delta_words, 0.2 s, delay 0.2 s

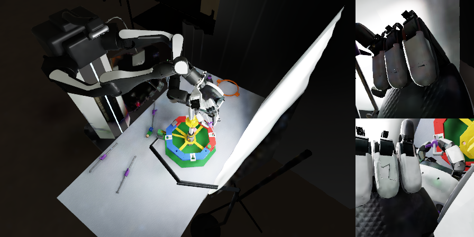R 112 676 432, -27 81 -51, -93 -36 -7, 91, tips 35 126 70, 36 8 77, 23 74 8, 39 72 -5, 53 72 -17. L 165 818 485, 23 47 -85, 93 -37 5, 13, tips 31 -92 69, 31 -52 72, 20 -74 9, 32 -73 -5, 47 -73 -20. Camera 1024, 0 84 54, 100 0 0

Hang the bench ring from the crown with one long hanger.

R right 0 open 4i500500500 L down 11 away 3 ccw 1 tipleft 1 close 13t500500500r500500500
